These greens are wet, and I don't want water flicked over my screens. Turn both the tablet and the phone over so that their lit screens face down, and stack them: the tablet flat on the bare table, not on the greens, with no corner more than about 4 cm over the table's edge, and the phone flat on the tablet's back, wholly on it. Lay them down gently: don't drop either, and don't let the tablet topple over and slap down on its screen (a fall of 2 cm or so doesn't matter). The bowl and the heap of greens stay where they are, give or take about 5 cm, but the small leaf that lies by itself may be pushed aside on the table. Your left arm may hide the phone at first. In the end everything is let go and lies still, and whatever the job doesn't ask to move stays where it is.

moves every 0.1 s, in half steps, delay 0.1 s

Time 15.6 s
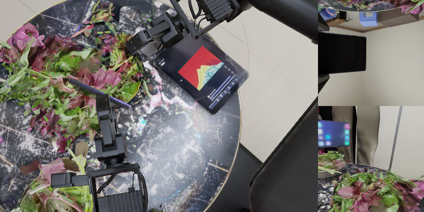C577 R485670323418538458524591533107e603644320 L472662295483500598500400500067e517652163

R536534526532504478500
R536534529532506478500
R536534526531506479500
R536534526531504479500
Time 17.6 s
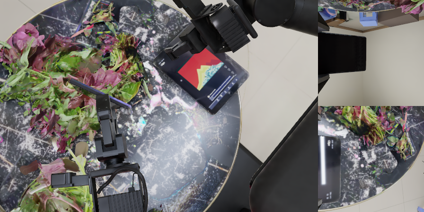C577 R514697347458586529567507574107e616641319 L472662295483500598500400500067e517652163

R507508504507500496500
R507508504508502494500
R506508503507502496500
R500504497
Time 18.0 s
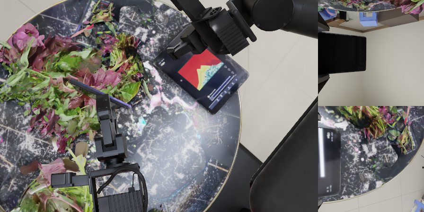C577 R515699348462586535568500574107e616641318 L472662295483500598500400500067e517652163

R498502496
R498500496
R498500496
R498500496
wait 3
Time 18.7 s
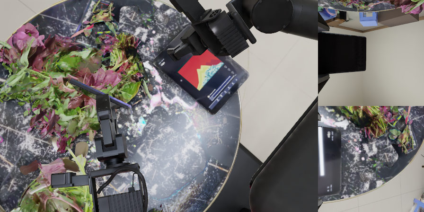C577 R515699348462586535568500574107e615642318 L472662295483500598500400500067e517652163

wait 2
R486516512497500497500
R469534523496500496500
R457540534496500496500
R454542537494500494500
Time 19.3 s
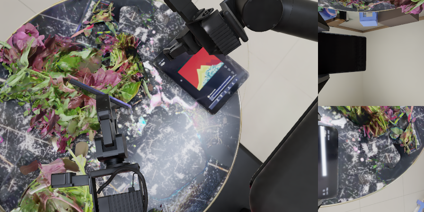C577 R511705351464588532568501574107e609643319 L472662295483500598500400500067e517652163

R453544538496500493500
R467524526
R469528523497500497500
R471540525497500497500
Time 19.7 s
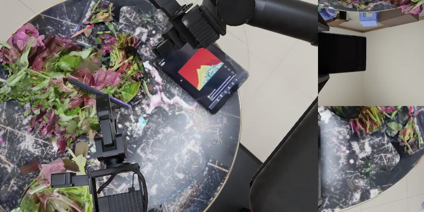C577 R504713356467590530567500574107e599644322 L472662295483500598500400500067e517652163

R471540525496502496500
R481518515
R489516509
R494524506
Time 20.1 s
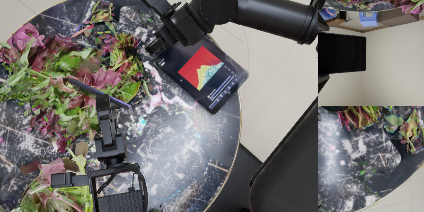C577 R501719359469591528568501573107e592643322 L472662295483500598500400500067e517652163

R497528503
R497522503
R497514503
R497512503
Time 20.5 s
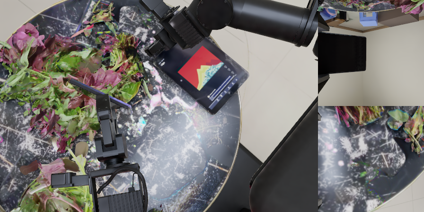C577 R501724359469591528568500573107e590644322 L472662295483500598500400500067e517652163

R497510503
R497510503
R499510501
R497508503
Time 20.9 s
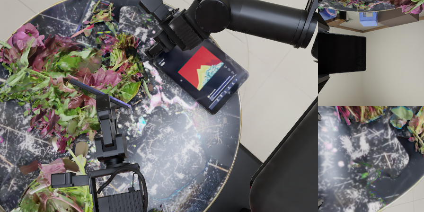C577 R500727359469591528568500573107e590644321 L472662295483500598500400500067e517652163

R497506503
R497502503
hold
hold
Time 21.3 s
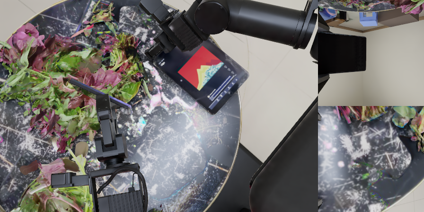C577 R500728359469591528568500573107e589644321 L472662295483500598500400500067e517652163

hold
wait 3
R506500497
R508500494
R517502488
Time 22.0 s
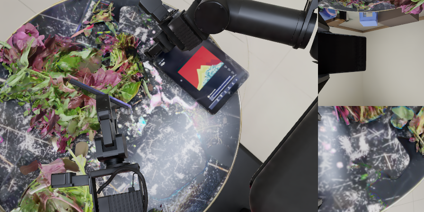C577 R500727359468591528568501574107e590644321 L472662295483500598500400500067e517652163

R525504485
R533504479501498499500
R540504475501496499500
R547506473500496497500
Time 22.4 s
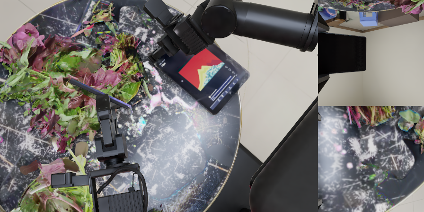C577 R504726355467590529567501574107e595645320 L472662295483500598500400500067e517652163

R550508470498496496500
R543508475
R536508479499496499500
R522504488
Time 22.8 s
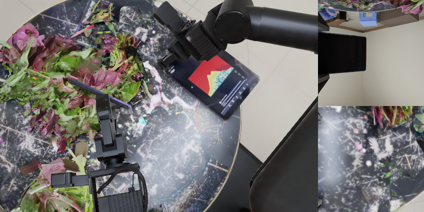C577 R510727351467590527565501576107e602645319 L472662295483500598500400500067e517652163

R511502494
R500488500
R494474506
R496452507
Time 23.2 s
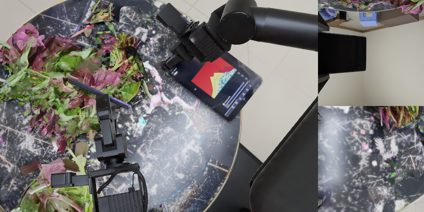C577 R511725350468591526564501577107e604644319 L472662295483500598500400500067e517652163

R500436506
R504458504e508500497
R504490501e503506491
R504504496
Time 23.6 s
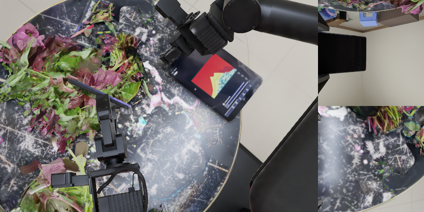C577 R511717351467590527565500576107e605644320 L472662295483500598500400500067e517652163

R503502497
R504502498
R504502498
hold
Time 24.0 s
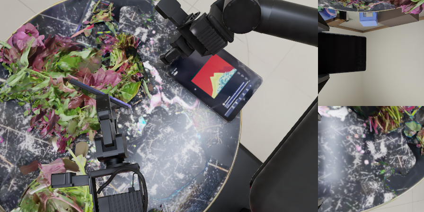C577 R511717351467591527565501576107e605644320 L472662295483500598500400500067e517652163

hold
hold
R508482494508496497460
R518466487515492495460
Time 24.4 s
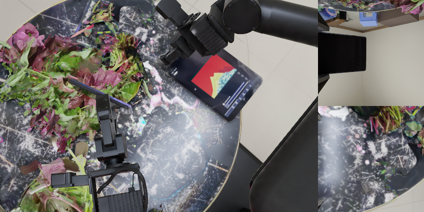C577 R512716350468590529564498577100e607644319 L472662295483500598500400500067e517652163

R535464472524488495460
R551472463531486494460
R539488468518490495469
R542496465517488494480
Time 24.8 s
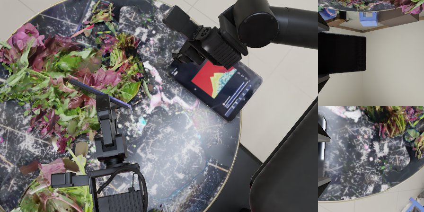C577 R519710345468586540557483580043e615642318 L472662295483500598500400500067e517652163

R551490466528486494493
R543498464518490495500
R546500461517490494500
R553492465528486494500
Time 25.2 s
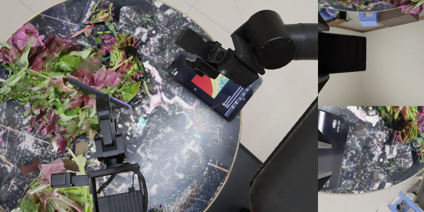C577 R527707341467579553551468580037e623640315 L472662295483500598500400500067e517652163

R544498462520488494500e539490482
R546500461517490494500e538490481
R551492461525488494500
R544498462517488494500
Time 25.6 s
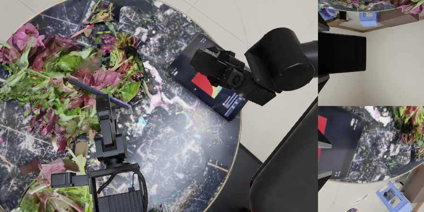C577 R536705334465569563543451576037e631637313 L472662295483500598500400500067e517652163

R546500461518488492500
R553494465528486494500
R541504462517490494500
R546506466517488494500
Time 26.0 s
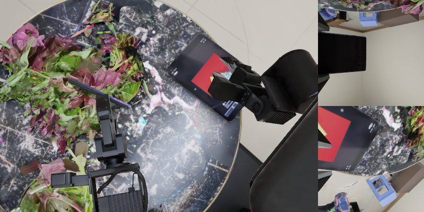C577 R545705327463561570534439572037e636634311 L472662295483500598500400500067e517652163

R552498469528486494500
R567510456532484489500e531488477
R564514459531482491500e528492471
R567518462529484489500
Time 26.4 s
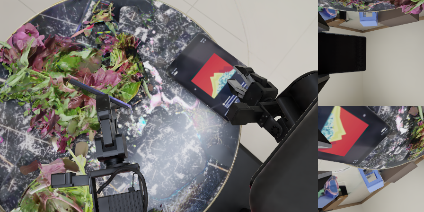C577 R555704322457545578525423558037e641632309 L472662295483500598500400500067e517652163

R566520463531484491500
R563522466532484489500
R563522469532484489500e519502460
R559520470531484491500e520502453
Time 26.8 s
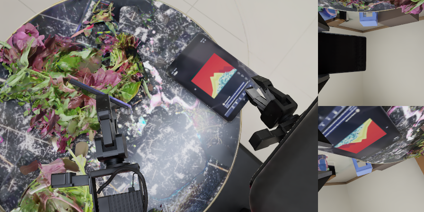C577 R566706317449527582514409539037e644631304 L472662295483500598500400500067e517652163

R566524469531484491500
R556526473531484491500
R547532476529484489500
R525520485518492495500e506510453
